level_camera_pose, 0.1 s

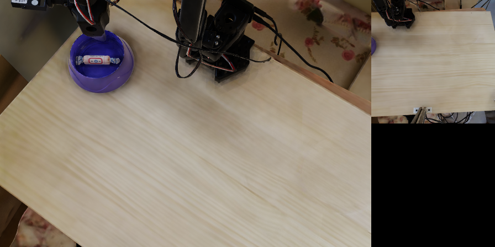R -131 565 326, 1 100 2, -1 2 -100, 29. Camera 593, 0 96 28, 100 0 0
R467641331501600502499502400029

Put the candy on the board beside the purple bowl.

R467636330502600502500502400030
